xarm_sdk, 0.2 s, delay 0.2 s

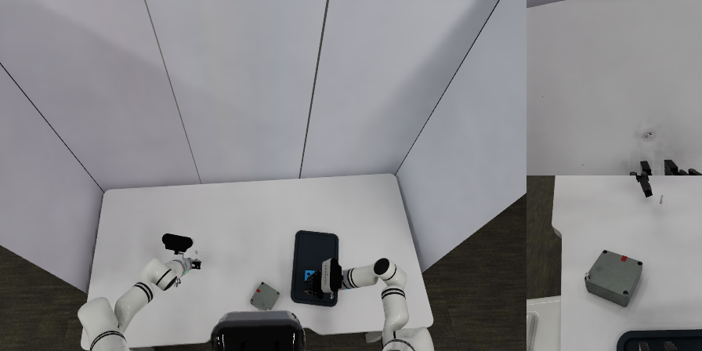R 299 -164 81, 9 61 -79, 99 -14 0, 20. L 408 236 42, 40 -8 -91, -20 -98 0, 20. Camera -9 -13 1401, 49 -1 -87, -3 -100 0
right.set_servo_cartesian([299.1, -164.0, 81.2, 179.9, -37.9, 82.0])
right.set_gripper_position(272)
left.set_servo_cartesian([407.5, 236.0, 42.4, -179.8, -23.9, -11.4])
left.set_gripper_position(272)

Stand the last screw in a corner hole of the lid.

right.set_servo_cartesian([299.1, -163.8, 81.2, 179.9, -37.9, 82.0])
right.set_gripper_position(285)
left.set_servo_cartesian([439.0, 229.2, 39.9, -179.8, -23.9, -11.5])
left.set_gripper_position(279)
